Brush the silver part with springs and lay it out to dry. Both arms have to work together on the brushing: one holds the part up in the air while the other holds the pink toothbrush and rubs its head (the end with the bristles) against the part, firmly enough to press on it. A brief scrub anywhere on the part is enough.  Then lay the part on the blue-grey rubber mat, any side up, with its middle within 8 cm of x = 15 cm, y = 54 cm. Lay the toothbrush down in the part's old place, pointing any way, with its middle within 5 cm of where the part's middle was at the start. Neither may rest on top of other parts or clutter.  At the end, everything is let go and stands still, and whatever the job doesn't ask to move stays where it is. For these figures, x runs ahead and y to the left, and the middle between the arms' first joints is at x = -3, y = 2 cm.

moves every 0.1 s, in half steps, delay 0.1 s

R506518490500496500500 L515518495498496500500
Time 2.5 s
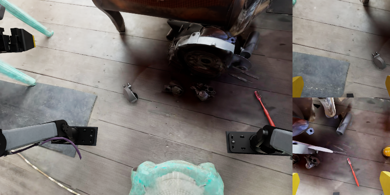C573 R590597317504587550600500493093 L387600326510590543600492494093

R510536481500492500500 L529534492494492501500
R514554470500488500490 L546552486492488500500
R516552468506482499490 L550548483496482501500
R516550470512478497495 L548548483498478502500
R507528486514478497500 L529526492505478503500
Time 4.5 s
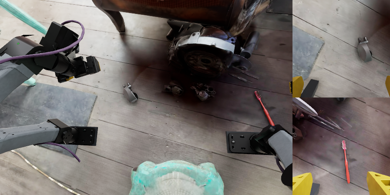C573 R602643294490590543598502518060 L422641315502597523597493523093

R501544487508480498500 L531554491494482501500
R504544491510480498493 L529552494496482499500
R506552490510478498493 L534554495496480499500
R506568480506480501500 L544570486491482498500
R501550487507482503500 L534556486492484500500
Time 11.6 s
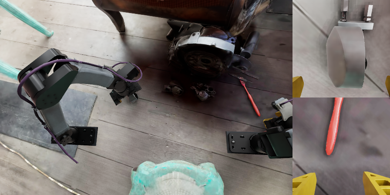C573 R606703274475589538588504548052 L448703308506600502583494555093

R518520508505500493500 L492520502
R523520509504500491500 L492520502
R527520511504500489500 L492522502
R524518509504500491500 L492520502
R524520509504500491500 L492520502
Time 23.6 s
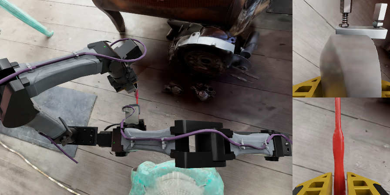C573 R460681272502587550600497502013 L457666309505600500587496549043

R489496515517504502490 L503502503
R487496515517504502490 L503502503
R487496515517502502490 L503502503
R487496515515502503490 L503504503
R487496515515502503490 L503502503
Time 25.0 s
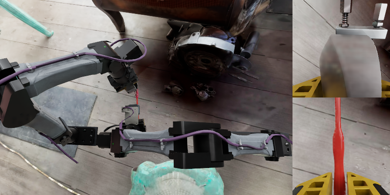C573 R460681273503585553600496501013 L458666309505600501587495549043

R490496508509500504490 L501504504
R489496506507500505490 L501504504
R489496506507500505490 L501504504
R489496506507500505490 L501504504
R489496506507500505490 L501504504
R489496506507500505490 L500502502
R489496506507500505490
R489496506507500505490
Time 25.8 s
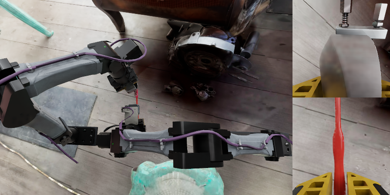C573 R460681273503584554600496501013 L458666310505600501587495549043

R489498505505500505490
R489498505
R490500502
R492500502
R492502502
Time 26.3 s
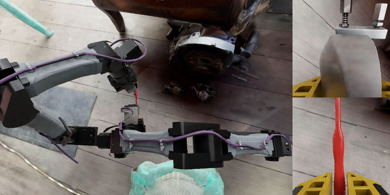C573 R460681274502583556600496501013 L458666310505600501587495548043

R491496504507500503490
R489490506515498503490
R490484508519498502490
R490480510523496501490
R489476506523496503490
R490476500525494503490
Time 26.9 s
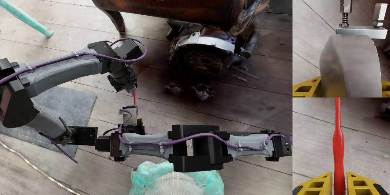C573 R459679274501578562600497503013 L458666310505600501587495548043

R490480502521494502490
R491478506519496502490
R495476526517502502490
R499476543515506503490
R501474553515508503490
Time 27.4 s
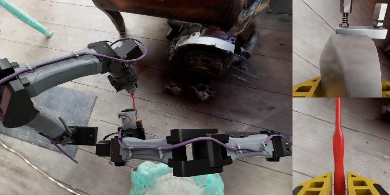C573 R458679272500576565600496505013 L458666310505600501587495548043

R503474559515510503490
R502474557515510505490
R501474551515508503490 L497504497
R495476526515502503490 L495504495
R491476506515498503490 L495504495
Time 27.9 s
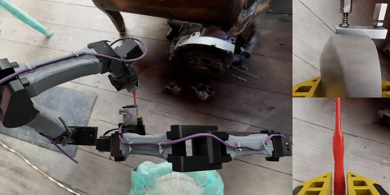C573 R459679276502575566600495502013 L458666311506600502587494548043

R487474495515494503490 L495504495
R485474489515492505490 L495504495
R486474491515494505490 L495504495
R487474497513494505490 L495504495
R494474520513500505490 L495502495
R498474539513506503490 L497502497
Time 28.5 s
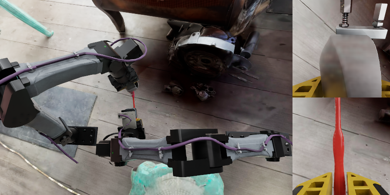C573 R458679273500574567600495505013 L458666310505600502587494548043

R501474551513508503490 L497502497
R502474557513510503490 L497502497
R502474557513510503490 L497502497
R500474549513508503490 L497502497
R495474524513502503490 L497502497
R490474502513496503490 L497502497
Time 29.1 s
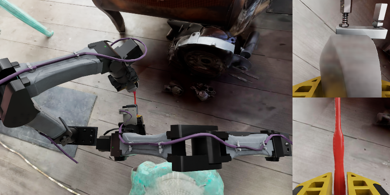C573 R459678277502574568600495502013 L458666310505600502587494548043

R486474491513494503490 L497502497
R484474485513492503490 L497500497
R485472489513492505490 L497500497
R487474497513494505490
R494474520513500503490
R498474539513506503490
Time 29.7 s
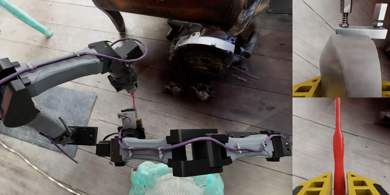C573 R458678273500573569600495505013 L458666310504600501587496548043

R500474547513508503490
R500474549513508503490
R504474554513510503490
R503474551513508503490
R501474543513506503490
R497474533513504503490
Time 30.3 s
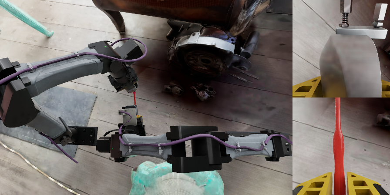C573 R459678277502573569600495502013 L458666310505600501587495548043

R495474524513502503490
R494474518513500503490
R492474512513500503490
R492474508513498503490
R492474510513498503490
R493474514513500503490
R493474514513500503490
R493474514513500503490
R493474514513500503490
R493474514513500503490
R493474514513500503490
R493474514513500503490
R493476514513498503490
R495478513511498502490
R497480513509498502490
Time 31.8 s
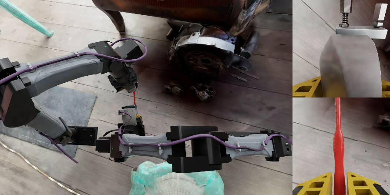C573 R459677277501572570600496502013 L458666310505600501587495548043

R497482513509500502490
R497482513509500502490
R506508507502500502490 L492502500
R513534501498500502490 L484502500
R515560503494498501490 L460504503
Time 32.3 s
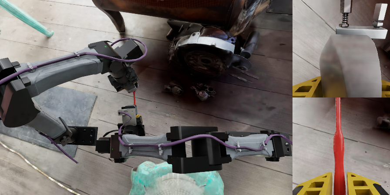C573 R458677277501571571600497502013 L458667310505600501587495548043

R518582506488496501490 L442502505
R507584515480494500490 L423498513
R498590517473492498490 L419492522507500494490
R496588519471492496490 L432488527510502490490
R496592519466492493490 L437488528510504490490
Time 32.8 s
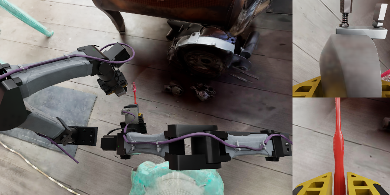C573 R458683281498568573600499504013 L443670307501600496586501550043

R490590512464488494490 L435492529510506492490
R482584510462486496490 L428496526510506492490
R480570500463488500490 L445494522509506494490
R476566501463488500490 L445496522511508494490
R474564504463486500490 L441498521511508494490
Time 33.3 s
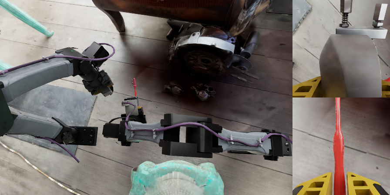C573 R457690289499571570600496506013 L428671308503600497586499551043

R472568510463486500490 L424502519511506494490
R482568502465488497490 L441498519509506496490
R480568504465486497490 L443500519511508495490
R478570503463486500490 L439504520511510495490
R473572506463484500490 L423508515511508495490
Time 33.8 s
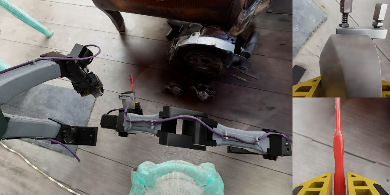C573 R453693295498574567600495509013 L415673308504600496586498551043

R480568500465486499490 L438504516510506498490
R482570500465486499490 L442506515512510497490
R483572496465486499490 L436508514512510497490
R479576496463484500490 L421512511512508499490
R486572493465486499490 L437508512512508499490
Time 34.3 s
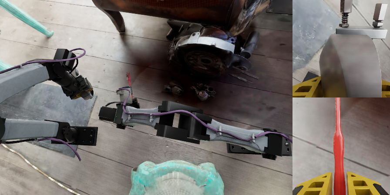C573 R448697301496576564599496512013 L400676306506600496585497552043

R490572490465486499490 L439510511512512499490
R493572485467488499490 L433514511515512501490
R490574484467488499490 L417518506513508501490
R495570479467488499490 L434514508513508501490
R501570477469488499490 L436516508511512504490
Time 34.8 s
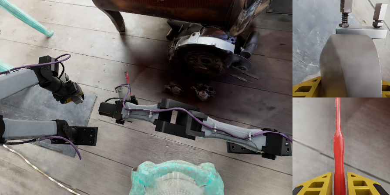C573 R445702304494578562599496514013 L387680302508600496584495553043

R505568474469490499490 L431524505511512504490
R501568475469490501490 L418534498509510504490
R499566476469490501490 L434530498507508503490
R499562476469490501490 L437536502507512505490
R499556476470492502490 L433544502507512505490
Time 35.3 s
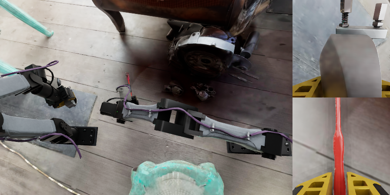C573 R446706305495579561599495515013 L376684299509600498585494553043

R499554476470492502490 L426552500507510505490
R500552473470492502490 L428562497507508505490
R500552473470492502490 L435564504510510506490
R500552473472492502490 L447556510510510508490
R500552473472492502490 L456550514510508508490
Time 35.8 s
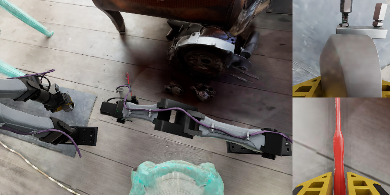C573 R445706305495579561599495515013 L366695295510599498585492552043

R500552473472492502490 L464544514508508508490
R500552473472492502490 L468542513508506508490
R500552473472492502490 L472534510506504507490
R500548473472492502490 L475530509508502507490
R497536476474492504490 L477526509506500507490
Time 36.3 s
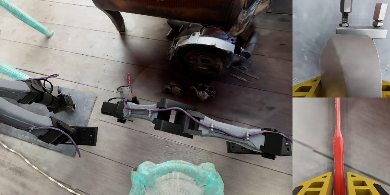C573 R446709304496581559599494516013 L363703296509600499587492549043

R493524477479494505490 L481526508505500505490
R493520477481494506490 L483524506503500505490
R493520477481496506490 L485520505
R493520477481496506490 L485520505503500505490
R493520477481496506490 L485520505
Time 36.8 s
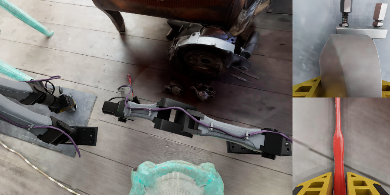C573 R447710304496582558598493517013 L362706296509600500587492549043

R493520477481496506490 L486516503
R493520477481496506490 L486512503
R493520477481496506490 L486508503
R493520477481496506490 L486508503
R493520477481496506490 L488508501
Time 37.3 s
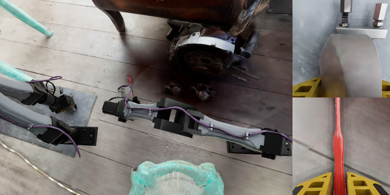C573 R447710304496582558598493517013 L362708297508600501587493548043

R493520477481496506490 L488508501
R493520477481496506490 L488508501
R493520477481496506490 L490508500
R493520477481496506490 L488506501
R493520477481496506490 L490508500
R493520477481496506490 L488508501
R493520477481496506490 L488506501
R493520477481496506490 L490508500
R493520477481496506490 L490508500
R493520477481496506490 L488506501
R493520477481496506490 L488506501
R493520477481496506490 L490506500
R493520477481496506490 L490508500
R493520477481496506490 L490508500
R493520477481496506490 L490506500
R493520477481496506490 L490506500
R493520477481496506490 L490506500
R493520477480496504490 L490508500
R493520477480496504490 L490508500
R493520477481496506490 L490506500
R493520477480496504490 L490504500
R493520477482496504490 L490504500
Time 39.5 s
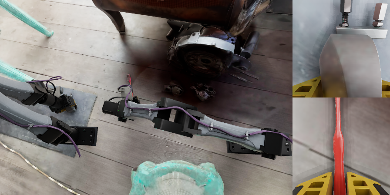C573 R447710304495582557598494517013 L361708297508600501587493548043

R493520477482496504523 L490510500
R493520477482496504523 L490516500
R492510475482496504518 L490516500500500502538
R494500475483496506500 L490512500500500502538
R496476472482496504500 L488494503503500503531
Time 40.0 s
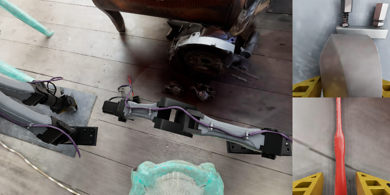C573 R447711304495582557598494517034 L362709297508600501587493548063

R495452468482496504500 L488482503
R494418464484496503500 L490448502
R494384462487496505500 L492414500
R490356465489498506500 L495394497
R485342470492498510500 L503392487495500497500
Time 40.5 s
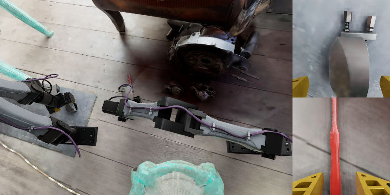C573 R448706303496584554598493517034 L359701299505600505588494548080

R487366470492498508500 L508418482490500492500
R495398468491498506500 L508438482490500492500
R499432467490498502500 L507466484490500494500
R498450470490500502500 L505482487493500495500
R494452473491500504500 L497488495
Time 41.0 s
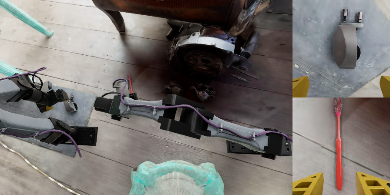C573 R447692302495584554598494518034 L361688297507600502587493548080

R488450474492500508500 L492488502
R484450475492500510500 L489488505
R484450475492500510500 L487488507
R484450475492500510500 L487488507
R482450475492500510500 L487488507
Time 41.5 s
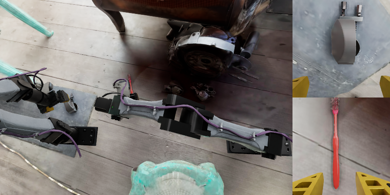C573 R448692302497585553598492518034 L362688296508600501587493548080

R482450475492500512500 L487488507
R483450477494500511500 L485488507
R482450475494498511500 L485488507
R482452475494498511500 L487490507
R483450477494500511500 L489490506
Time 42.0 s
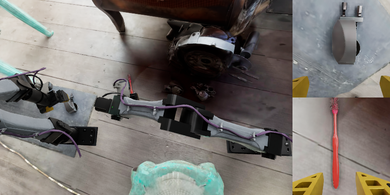C573 R449692302497585553598492518034 L361688296508600501587493548080

R483450477494500511500 L489492506
R483450477494500511500 L489492506
R483452477494500511500 L489492506
R483452477494500511500 L489492506
R486452481494498510500 L489492506
R488456484494500510500 L491492506
R489458486493500508500 L495494503
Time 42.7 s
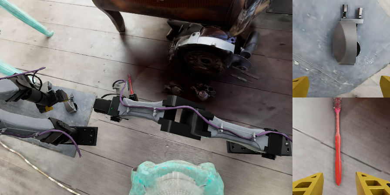C573 R448691300496585553598494518034 L361687297508600501587493548080

R491460488495500507500 L496496501
R491460488495500507500
R489460488495500507500
R489460488495500507500
R489460488495500507500
R489458488496500509500
R489458488496500509500
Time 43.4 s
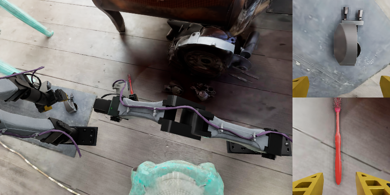C573 R448691300496585552598494518034 L360687297507600502587493548080

R490462490496500509500
R494470489497500505500
R495478489
R495482489
R495480489
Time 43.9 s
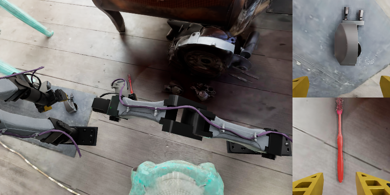C573 R447688300495585552598495518034 L360687297507600501587493548080

R494480491497500505500
R494480491497500505500
R494480491497500505500
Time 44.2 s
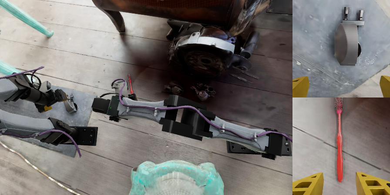C573 R447688300495585552598495518034 L360687297507600501587493548080

done
